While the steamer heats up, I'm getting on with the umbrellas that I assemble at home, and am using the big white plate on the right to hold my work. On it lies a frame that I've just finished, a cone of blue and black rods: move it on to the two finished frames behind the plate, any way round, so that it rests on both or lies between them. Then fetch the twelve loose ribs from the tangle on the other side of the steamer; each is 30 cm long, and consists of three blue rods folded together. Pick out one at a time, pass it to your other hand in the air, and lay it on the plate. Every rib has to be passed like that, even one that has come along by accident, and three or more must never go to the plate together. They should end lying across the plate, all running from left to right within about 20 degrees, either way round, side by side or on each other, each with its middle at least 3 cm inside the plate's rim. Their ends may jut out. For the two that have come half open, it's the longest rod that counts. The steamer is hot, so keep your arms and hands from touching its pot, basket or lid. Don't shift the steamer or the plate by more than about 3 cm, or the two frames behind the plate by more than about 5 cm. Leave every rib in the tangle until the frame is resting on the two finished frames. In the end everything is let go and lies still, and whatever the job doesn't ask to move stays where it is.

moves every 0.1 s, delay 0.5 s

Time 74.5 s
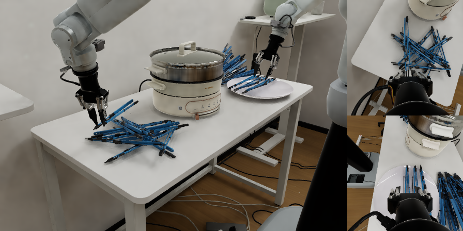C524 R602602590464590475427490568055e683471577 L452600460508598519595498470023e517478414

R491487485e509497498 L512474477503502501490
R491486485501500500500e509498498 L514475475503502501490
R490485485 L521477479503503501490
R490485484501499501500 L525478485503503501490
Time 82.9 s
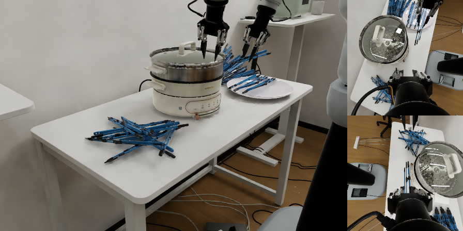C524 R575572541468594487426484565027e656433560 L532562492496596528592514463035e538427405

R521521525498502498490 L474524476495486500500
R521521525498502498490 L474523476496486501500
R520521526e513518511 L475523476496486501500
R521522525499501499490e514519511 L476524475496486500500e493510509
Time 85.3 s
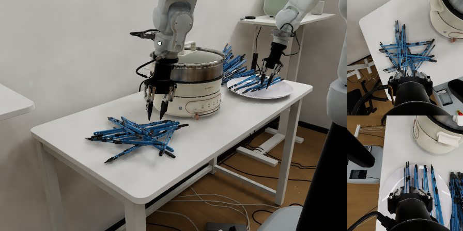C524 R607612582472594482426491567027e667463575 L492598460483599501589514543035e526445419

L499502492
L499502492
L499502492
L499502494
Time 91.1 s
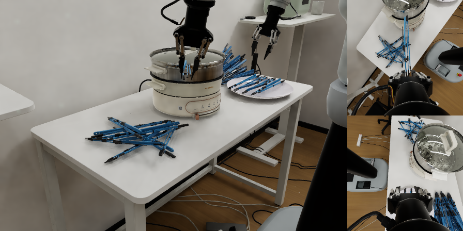C524 R589569557470594484427488567055e677438566 L518556442490598518598512487023e555433359

R489479486e503495496 L517492531502510500490e497482530
R490480486e502495496 L514494530501509500490
R489479485 L514495533501509500490
R490479486501499501500 L514495533501509500490
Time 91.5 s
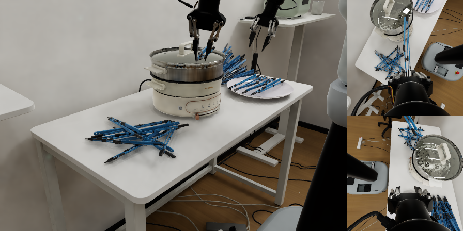C524 R584560552469594484427487567055e678435563 L525549454492597523595514472023e557425367

R489479486 L514496534502509500490e495488533
R489479485 L514497535502509500490e496488535
R489480486 L512497533501508500490
R490480486501499501500e493483486 L513497534501508500490
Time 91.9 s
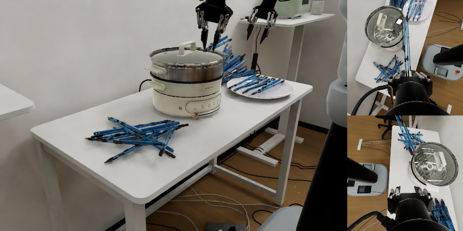C524 R580552546468594485427486567055e678432561 L532546467496596526591515460023e555420377

R490479486e493481484 L513497535501509500490
R490480488 L514497534502509500490
R490481487502500500500 L513494534502508500490
R488480487 L514492533501507500490
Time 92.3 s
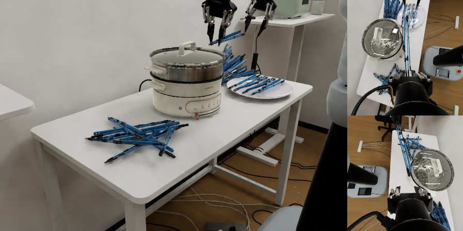C524 R577545541468594485427485566055e677428559 L537545479499596528586516451023e552418387

R488481487e492482481 L513491532501507500490
R492488492e492483482 L508495520501505500490e495503512
R492494492502499501500 L505491512e498501503
R490498489 L505487508
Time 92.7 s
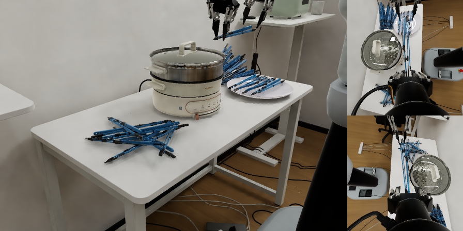C524 R572537536467593486427484567055e674422553 L543543494503595530578517440023e550417399

R489498486e484490487 L505484510
R491499489e484489485 L504487508
R493499494 L503490506
R494499495 L502492505
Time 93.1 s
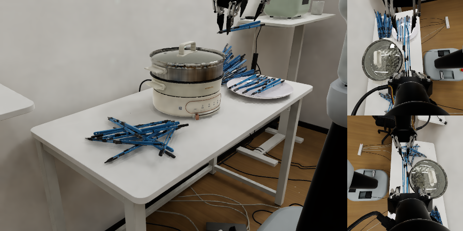C524 R568531531466593487427483566055e671417548 L547540502505595530574517435023e549416405

R494499494 L502493504
R494499494e490492488 L502493504501501500490
R495499495e490491486 L502493504
R496499497 L502493504e508494503
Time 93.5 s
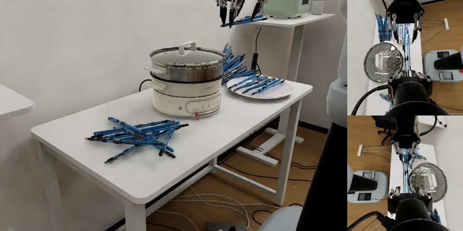C524 R565531527466593487427483566055e666414544 L549535505505595531574517435023e551415405

R497500499 L501495503e507495504
L499498501
hold
hold
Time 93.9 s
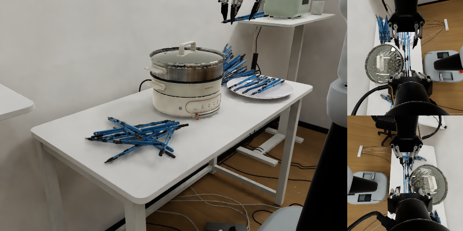C524 R563530524466593486427483566055e664413541 L550533507505595532574518435023e552414405

hold
R499500500500500500460
R500500500500500500460
R500500500500500500460
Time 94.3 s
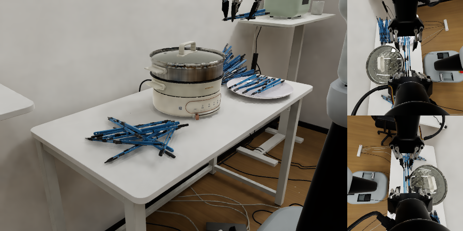C524 R562530524466593487427482566055e662411540 L550531507505595532573518435023e553413406

R500500500500500500473
R500500500500500500474
R500500500500500500474
R500500500500500500474
hold
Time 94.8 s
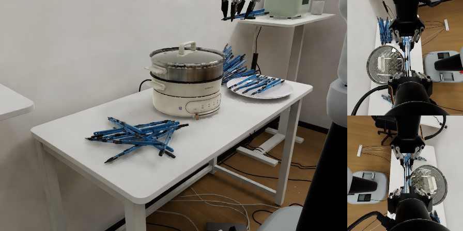C524 R562530523466593487427483566027e662411540 L550531508505595532574518435023e553413406

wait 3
R500504500 L501504500499500500515
R500508500 L501508500499500500515
R505516506 L491508491499496499513
R511523510499500499490 L481504482499492499500
R516527514498501497490 L473505479500489499500
R517527514497501497490 L472508482500489499500
R518527514497500498490 L472515485499488498500
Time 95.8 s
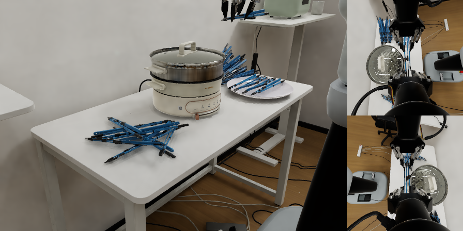C524 R562531524466593487427482566027e662412541 L550533507505595531574517435033e553413406

R519527515497500498490 L472518489500488498500
R520526515497501498490 L471521491500489499500
R519525516498501498490 L472522492499489499500e490507507
R519525516498501498490e509517519 L473523493499489498500e491507510
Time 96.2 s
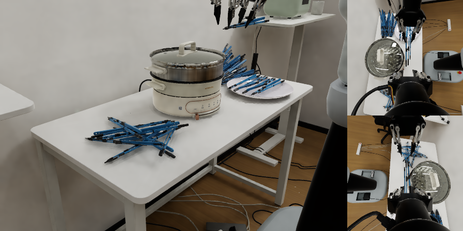C524 R566540529467593486426484566027e661415544 L542536500503596529581515443037e552414403

R519525515497501498490e510518520 L472524492499489499500
R519525515496501499490 L472524492499489500500
R519524517497501499490 L473524492498489499500
R519524517498501498490 L472524492498489499500
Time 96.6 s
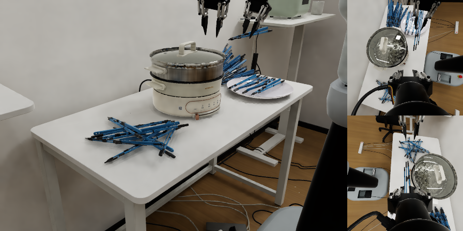C524 R572550536469594484426486566027e662420550 L533544496501596528589512456037e548417403

R518524517498501498490 L471524492499489499500
R518524516497501498490 L472524492499488499500e488512511
R519525517497501498490 L472525491499487499500e489512512
R519525517497501498490e508519515 L471525491498489499500
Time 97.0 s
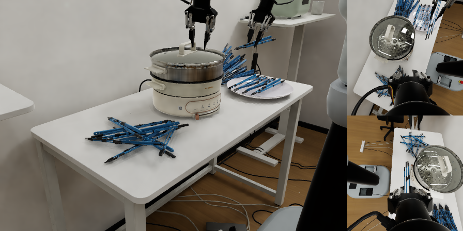C524 R579559542470594482426489566027e664426556 L523553492499597526594509468037e544421407

R519525517498501498490e508520514 L472524492498489499500
R518524516497501498490 L471524492498488500500
R519524516497501498490 L472524491498488500500
R519525517498501498490 L472525490498488499500
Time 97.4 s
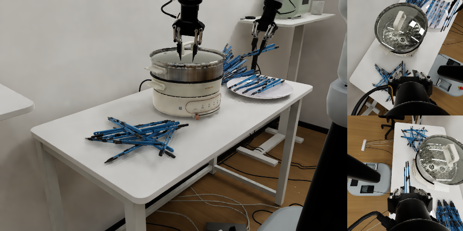C524 R585568549472594480426492566027e666431560 L514562489497597524598507484037e539426411

R520525517498501498490 L471525490498488499500e489516513
R520525516497500498490 L470525489499488499500e490517513
R520525517497501498490 L470525490498489500500
R519525517498501498490e506521511 L471524491498489500500
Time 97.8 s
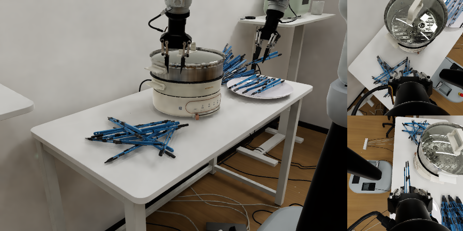C524 R592577556474594477426496567027e667438565 L504572487496598520600505499037e534431416

R519525517498501498490e507522510 L471524491497488500500
R518524516497501499490 L471524491498488499500
R518524516497501498490 L472524491498489499500
R519526516498501498490 L472525490498489500500e493522515
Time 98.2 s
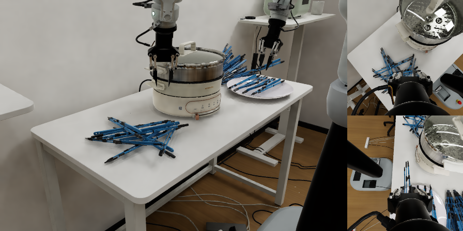C524 R599587563476594475426499567027e668444569 L495581483495598518599502515037e530438420

R518525515 L472524490498489500500e494521516
R514517509 L480515493498493501500
R511515507499500499490 L483512493498494500500
R508515507 L484512494498494500500
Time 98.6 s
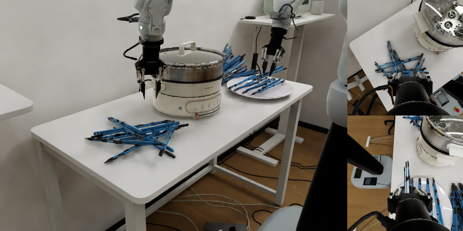C524 R605596569478594472426502567027e669451572 L485591480495599514595500530037e526446424

R509516507 L484513494499494500500
R507513505 L487510496499496501500e500509513
R505510504e504511503 L489508496499496501500e502507515
R504508503e504510503 L489507496498497501500
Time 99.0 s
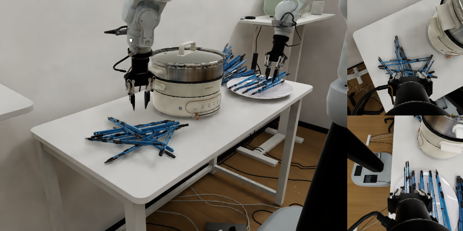C524 R610603574479594472426503567027e668457574 L478597478495599512591500542037e524453428

R504507502 L489507495
R504507502 L491506496499498500500
R503507502 L492506495499497500500
R504507502 L492506496499497500500e501505509
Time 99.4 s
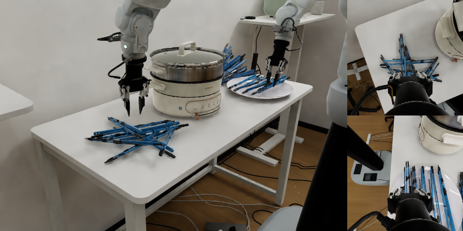C524 R612608577479594472426504567027e667461575 L474601477495599511588499548037e523457431

R503504501 L493504497e502503510
L494501497
L495500497
L497500498
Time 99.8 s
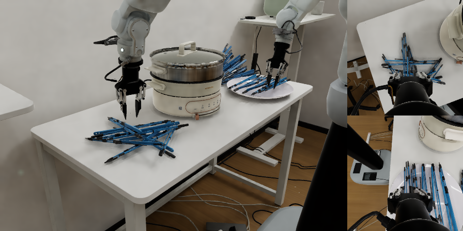C524 R613611578479594472426504567027e668463576 L472604476495599509586499551037e523459434

L497500499
L497500498
L497500499
L498500499
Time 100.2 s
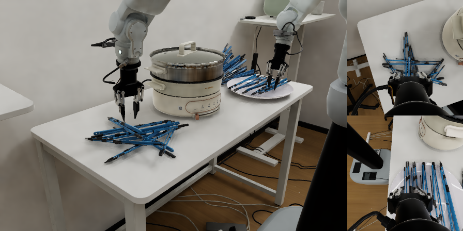C524 R614612579479594472426504567027e668464576 L471605475496600509586499552037e523460436

hold
hold
hold
R499498500499500499518 L500503500
R499495499499500499518 L500506500
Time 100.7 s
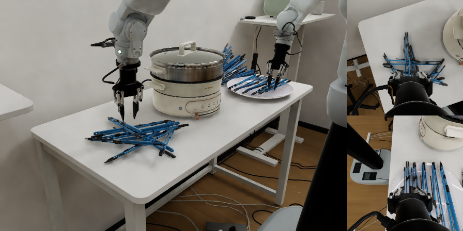C524 R614612578479594471426504567027e668464576 L470604475495599509585500552037e523460436

R498494500500500500516 L500508501
R498493499501500500506 L500508502
R500494499 L500507503
R500494499 L500507503
R500494499 L500507503
R500494498 L500507503
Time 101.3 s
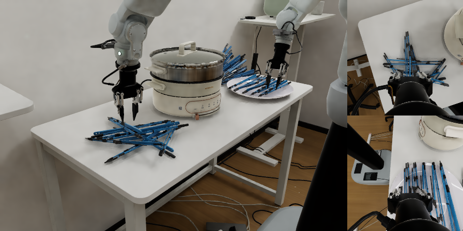C524 R614611578480593471426505567043e668464576 L470606475495600508585500552037e523462436

R500494498 L500507503
R501494499 L500507503
R501494499 L501508503
R500494499 L501508503
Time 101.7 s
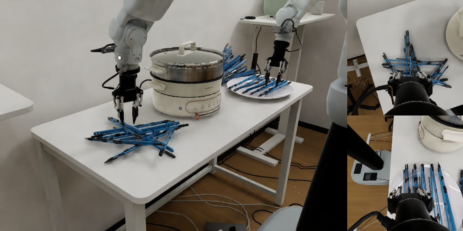C524 R613608578480594471426505567044e669462575 L470610475495600508585500552037e523464437

R500495499 L500505503
R501498499 L500502503
R502500499 L500500503
R502500499 L501500503
